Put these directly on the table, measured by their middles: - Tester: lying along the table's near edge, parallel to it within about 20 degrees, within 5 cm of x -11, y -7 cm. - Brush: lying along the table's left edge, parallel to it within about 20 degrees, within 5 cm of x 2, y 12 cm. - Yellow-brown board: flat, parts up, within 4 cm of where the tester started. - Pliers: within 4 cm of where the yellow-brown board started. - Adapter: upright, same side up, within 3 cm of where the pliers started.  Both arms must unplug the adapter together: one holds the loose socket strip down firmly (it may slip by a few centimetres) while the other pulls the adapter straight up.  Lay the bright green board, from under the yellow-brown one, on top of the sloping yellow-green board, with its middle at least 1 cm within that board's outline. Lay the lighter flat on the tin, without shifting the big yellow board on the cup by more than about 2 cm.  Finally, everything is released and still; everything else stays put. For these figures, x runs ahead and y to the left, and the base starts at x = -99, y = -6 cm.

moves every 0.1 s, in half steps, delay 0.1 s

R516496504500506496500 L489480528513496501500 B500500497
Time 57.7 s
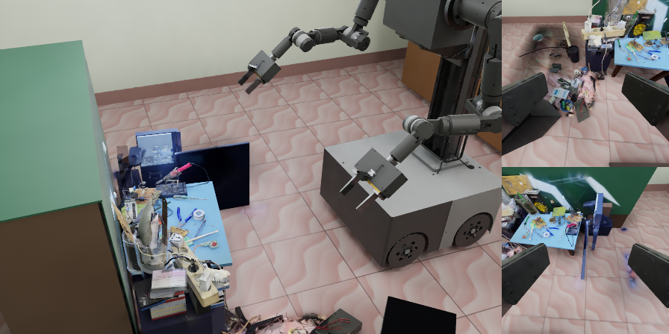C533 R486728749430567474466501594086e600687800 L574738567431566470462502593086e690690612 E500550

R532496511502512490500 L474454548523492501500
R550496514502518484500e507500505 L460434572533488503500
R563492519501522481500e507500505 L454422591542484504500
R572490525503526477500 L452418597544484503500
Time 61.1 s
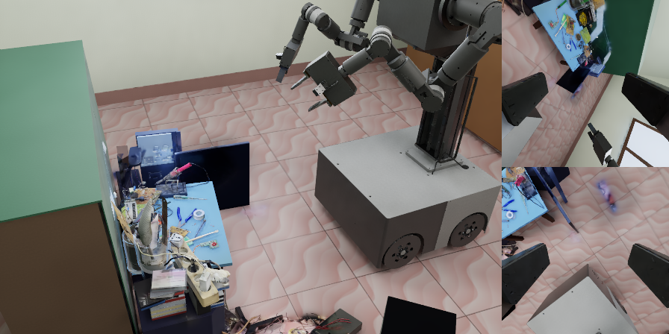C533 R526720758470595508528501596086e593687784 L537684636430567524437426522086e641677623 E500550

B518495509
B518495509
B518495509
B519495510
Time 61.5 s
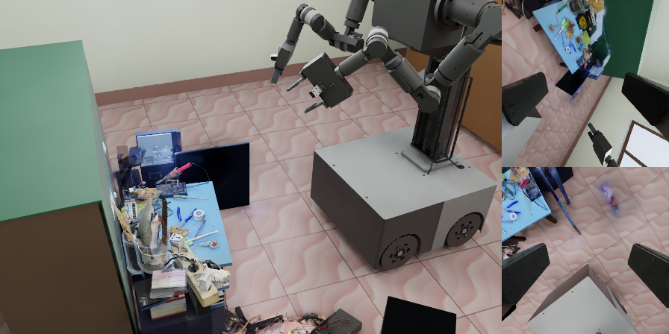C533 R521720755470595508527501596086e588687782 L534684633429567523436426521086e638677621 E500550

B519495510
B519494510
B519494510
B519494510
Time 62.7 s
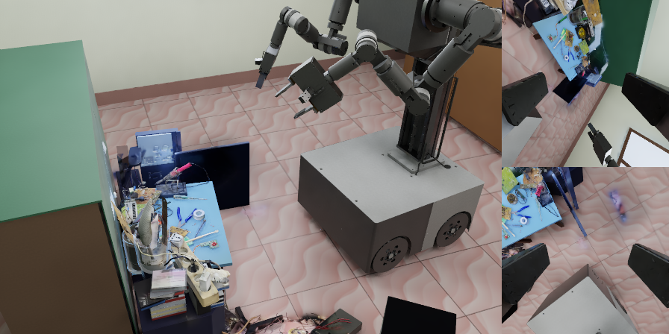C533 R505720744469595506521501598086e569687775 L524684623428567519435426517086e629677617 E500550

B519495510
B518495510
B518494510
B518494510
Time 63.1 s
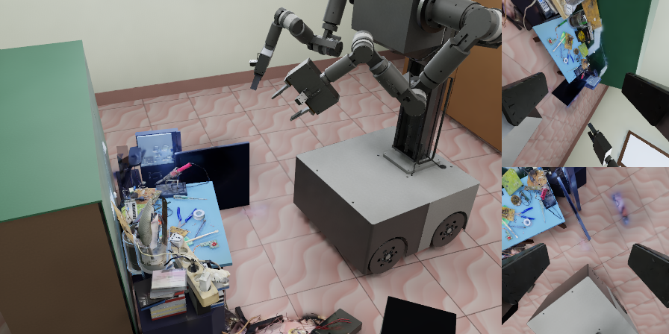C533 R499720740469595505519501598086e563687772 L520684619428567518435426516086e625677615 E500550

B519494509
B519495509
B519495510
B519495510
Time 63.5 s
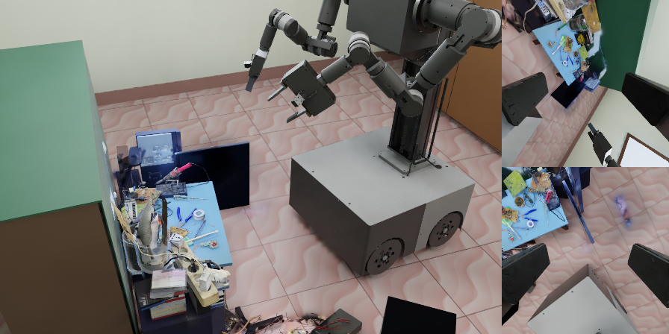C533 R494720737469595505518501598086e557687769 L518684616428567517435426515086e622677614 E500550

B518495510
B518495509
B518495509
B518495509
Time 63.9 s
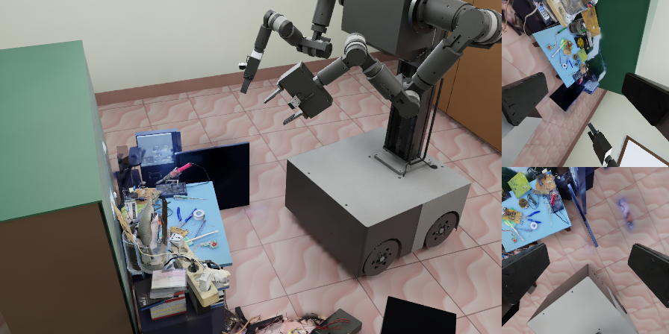C533 R488720732469595504516501599086e551687766 L514684612427567515434426513086e619677612 E500550

B519495510
B519494510
B519494510
B519494510
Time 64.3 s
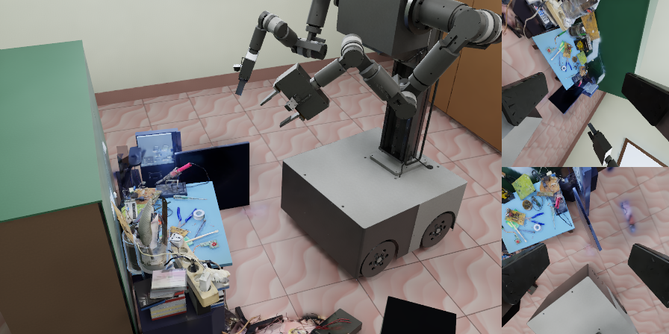C533 R483720728469595503514501599086e545687763 L511684608427567514434426512086e616677610 E500550

B518495510
B518495509
B518495510
B518495510
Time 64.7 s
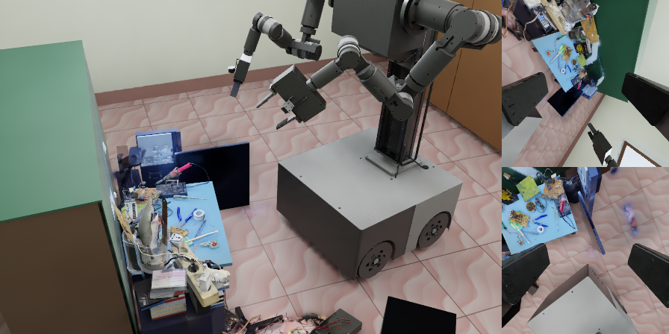C533 R478720723469595503512501599086e539687760 L508684605427567512434426511086e613677609 E500550

B519495509
B519495509
B519494509
B518494510
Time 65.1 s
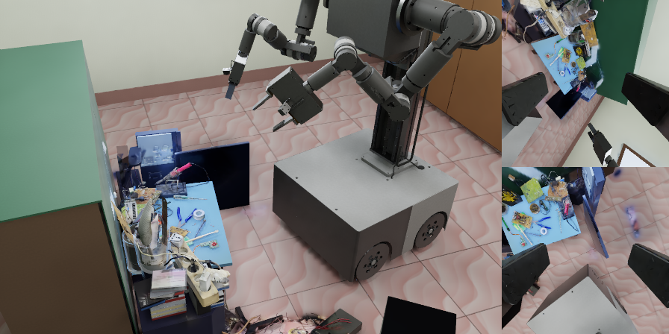C533 R473720719469595502510501599086e533687757 L506684601427567511434426510086e610677607 E500550

B518494510
B518495510
B518495510
B518495510
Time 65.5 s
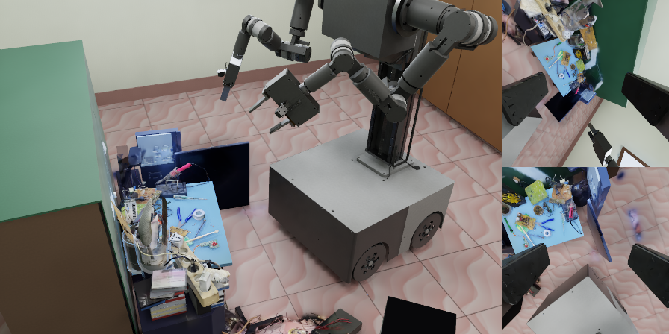C533 R468720715469595502508501600086e528687753 L503684597426567510434426508086e607677605 E500550

B519495509
B519495509
B519495509
B519495510
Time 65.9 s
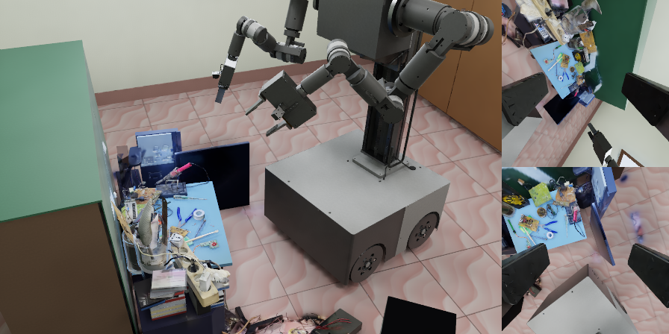C533 R463720710469595501506501600086e522687750 L500684593426567508433426507086e604677603 E500550

B518495510
B518495510
B518495510
B518495510
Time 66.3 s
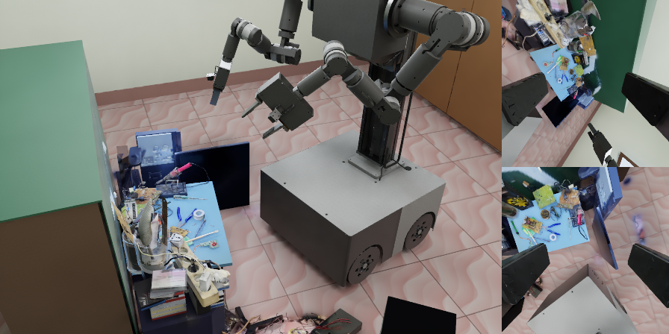C533 R458720706469595501505501600086e517687747 L497684589426567507433426506086e601677601 E500550

B519495509
B519495509
B519496510
B519496510
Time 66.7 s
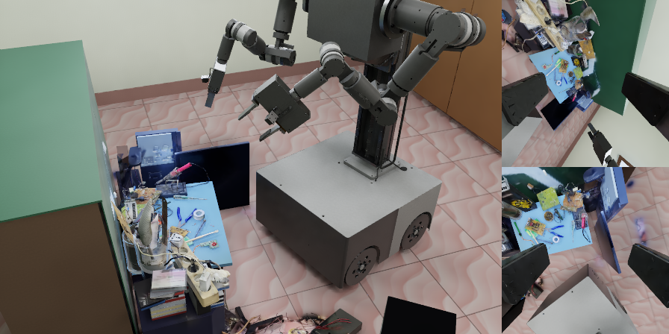C533 R453720701469595500503501600086e511687743 L495684586426567506433426505086e599677599 E500550

B519496510
B519496509
B519496509
B519496510
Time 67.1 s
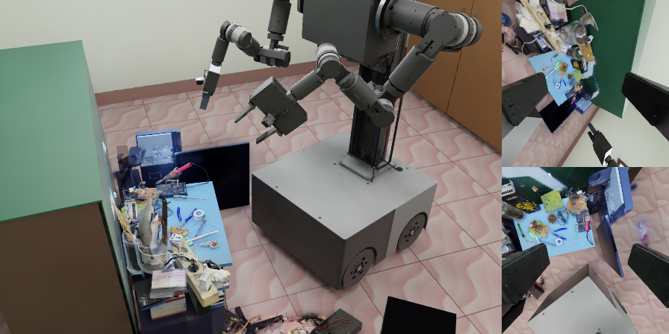C533 R448720697469595499501501600086e506687740 L492684582426567504433426503086e596677597 E500550

B519497510
B519497510
B519497510
B519497509
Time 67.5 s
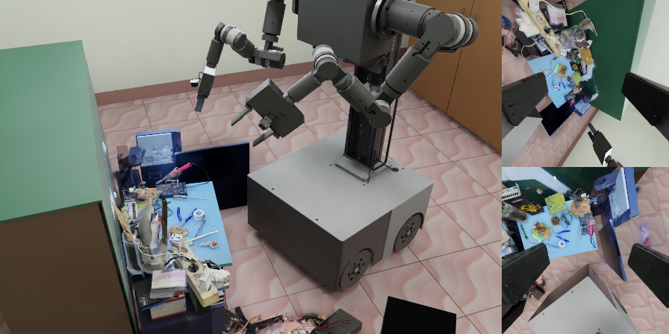C533 R444720692469595499499501600086e500687736 L490684578426567503433426502086e593677595 E500550

B518496509
B518496510
B519496510
B519497510
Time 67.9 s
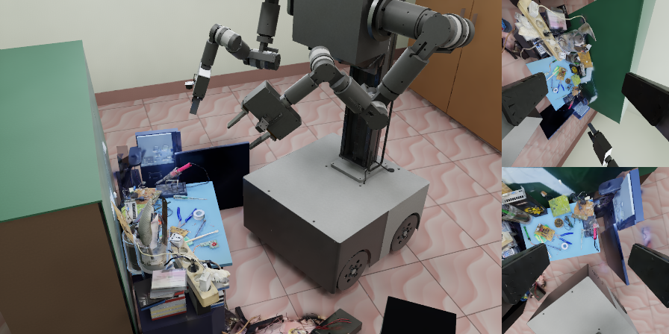C533 R440720687469595498497501600086e495687732 L487684574426567502433426501086e590677593 E500550

B519497510
B519497509
B519497509
B519497510
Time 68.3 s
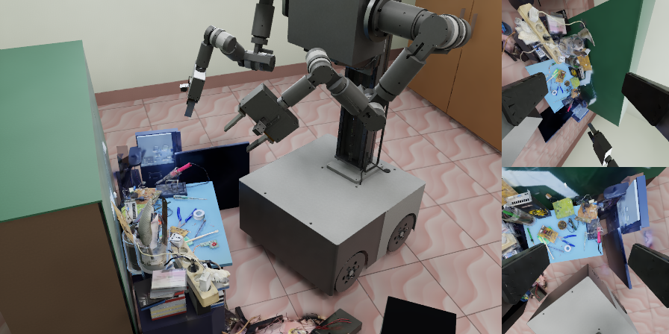C533 R435720682469595498495501600086e490687728 L485684570426567500433426500086e588677591 E500550

B519496510
B519496509
B519496509
B519496509
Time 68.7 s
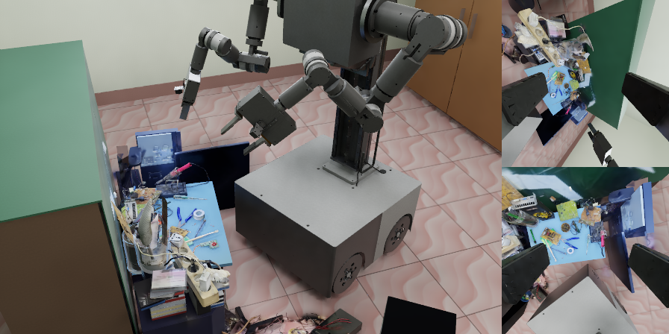C533 R431720677469595497493501600086e485687724 L483684565426567499433426498086e585677589 E500550

B519497510
B519497510
B519497510
B519497510
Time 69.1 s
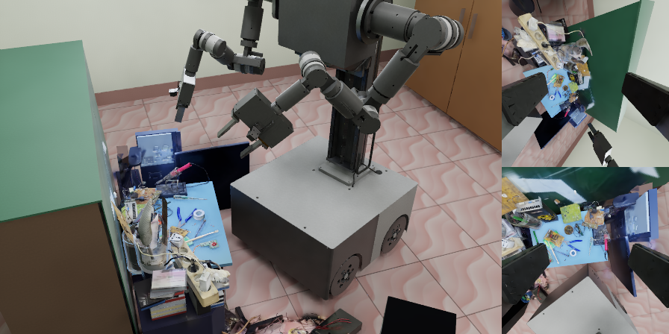C533 R427720671469595497492501600086e480687720 L481684561426567497433426497086e583677587 E500550

B514497507
B509498504
hold
hold
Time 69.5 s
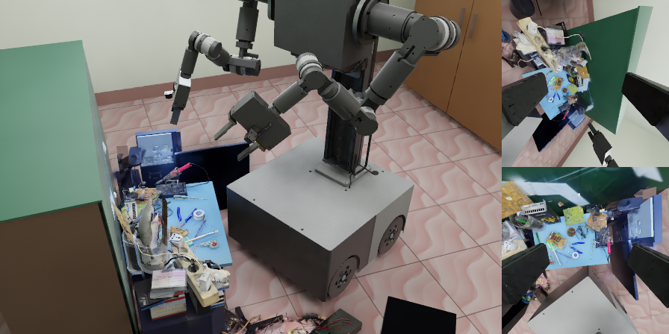C533 R424720668469595496490501600086e476687717 L479684558426567496433426496086e581678585 E500550

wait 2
R500514500e499514499 L500514500e501516501
R500528500e499528499 L500528500e501530501
R500536500e499534499 L501536501e501536501
R500536500e499534499 L500536500e501536501
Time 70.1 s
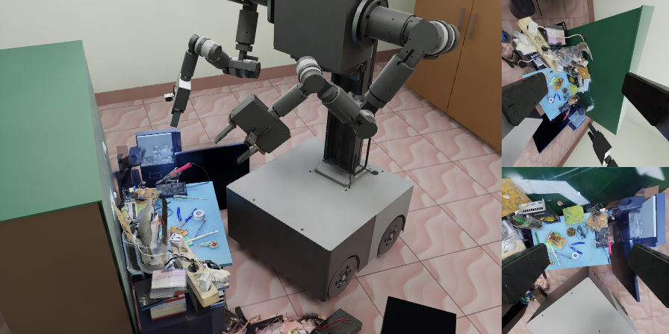C533 R424723668469595496490501600086e476690716 L479687558426567496433426496086e580681585 E500550

R500536500e499534499 L500536500e501536501
R500536500e499534499 L500536500e501536501
R500534500e500534497 L500536500e501536501
R500536500e500536497 L500536500e501536501
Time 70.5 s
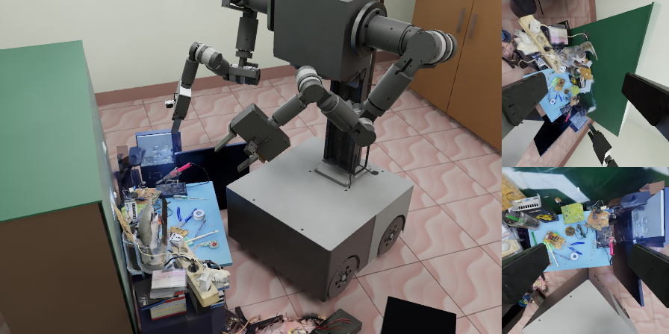C533 R424730668469595496490501600086e476697716 L479694558426567496433426496086e581688585 E500550

R500536500e499536499 L500536500e501538501
R500536500e499536499 L500536500e503538500
R500536500e499534499 L500536500e503536500
R500536500e499534499 L500536500e501536501
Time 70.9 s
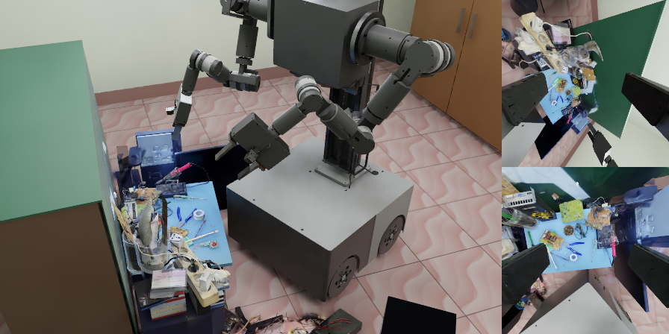C533 R424737668469595496490501600086e476704716 L479701558426567496433426496086e581695585 E500550

R500536500e499534499 L500534500e501536501
R500536500e499536499 L500536500e501536501
R500534500e499536499 L500536500e501538501
R500536500e499536499 L500536500e503538500
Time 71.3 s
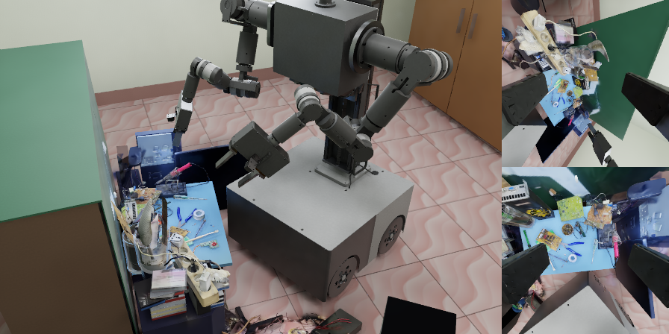C533 R424744668469595496490501600086e476711716 L479708558426567496433426496086e581702585 E500550

R500536500e500534500 L500536500e503536500
R500536500e501534499 L501536501e501536501
R500536500e500536497 L501536501e501538501
R499536501e499536499 L500536500e501538501
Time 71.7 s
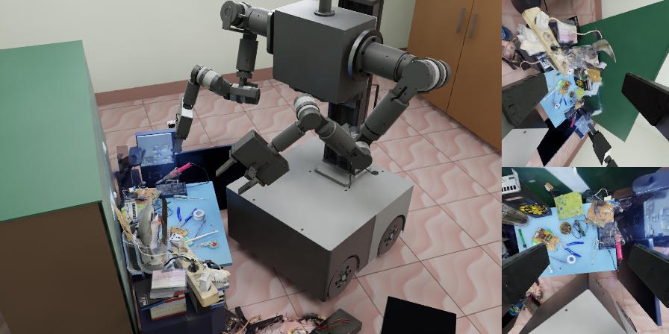C533 R424751668469595496490501600086e476718716 L479715558426567496433426496086e581708585 E500550

R500536500e499534499 L500536500e500536500
R500536500e499534499 L500536500e503536500
R500536500e499534499 L500536500e501536501
R500536500e499536499 L500536500e501536501
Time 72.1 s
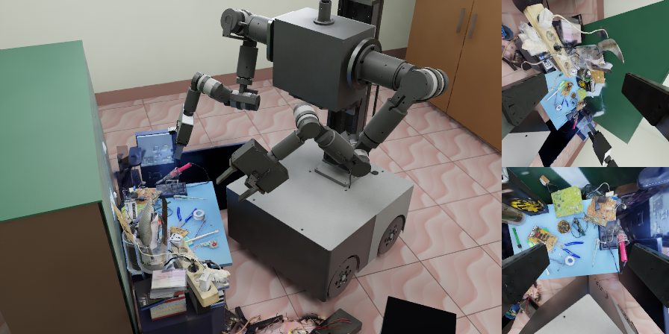C533 R424758668469595496490501600086e476725716 L479722558426567496433426496086e581716585 E500550

R500536500e499536499 L500536500e500536500
R500536500e499536499 L499536501e501536501
R500536500e500534500 L499536501e501536501
R500536500e501534499 L500536500e503536500
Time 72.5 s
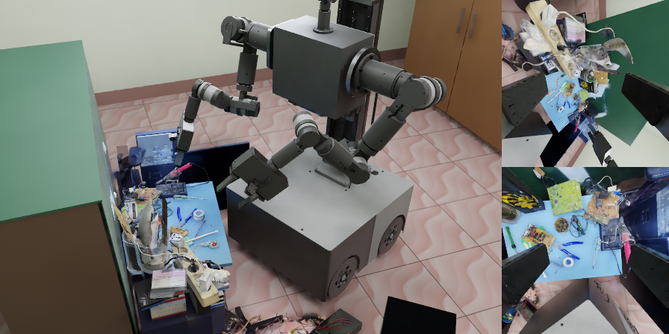C533 R424765668469595496490501600086e476732716 L479729558426567496433426496086e581723585 E500550

R500534500e500536497 L500534500e501536499
R500534500e499536499 L500536500e501538501
R500536500e499536499 L501536499e501538501
R500536500e500536500 L500536500e501536501
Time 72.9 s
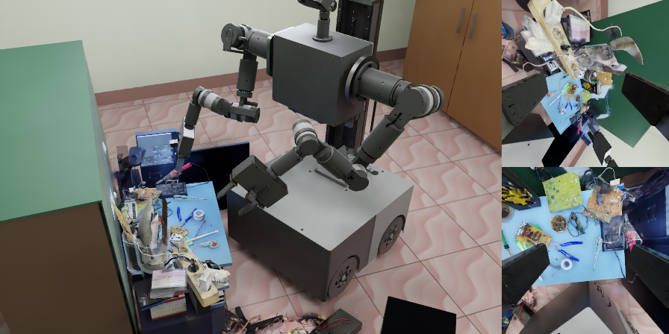C533 R424772668469595496490501600086e476739716 L479736558426567496433426496086e581730585 E500550

R500536500e500534500 L500536500e501536501
R500536500e500536500 L500536500e501536501
R500536500e499536499 L500536500e500536500
R500536500e500536500 L500536500e503538500
